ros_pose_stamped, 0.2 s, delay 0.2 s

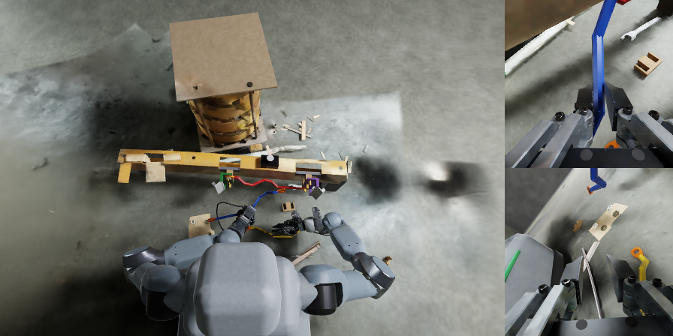R 249 -151 177, -6 96 -29, 74 -15 -66, 28. L 351 -46 244, 65 -36 -67, -57 -82 -11, 13. Camera 57 -22 1546, 36 -2 -93, -2 -100 1
right_pose: {position: {x: 0.2490, y: -0.1515, z: 0.1766}, orientation: {x: -0.728, y: -0.341, z: -0.220, w: 0.554}}
right_gripper: {position: 0.0275}
left_pose: {position: {x: 0.3509, y: -0.0456, z: 0.2439}, orientation: {x: 0.865, y: -0.296, z: 0.399, w: 0.071}}
left_gripper: {position: 0.0125}

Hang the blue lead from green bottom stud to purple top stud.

right_pose: {position: {x: 0.2489, y: -0.1521, z: 0.1764}, orientation: {x: -0.728, y: -0.341, z: -0.219, w: 0.553}}
right_gripper: {position: 0.0274}
left_pose: {position: {x: 0.4022, y: -0.1349, z: 0.2767}, orientation: {x: 0.763, y: -0.401, z: 0.508, w: -0.003}}
left_gripper: {position: 0.0000}
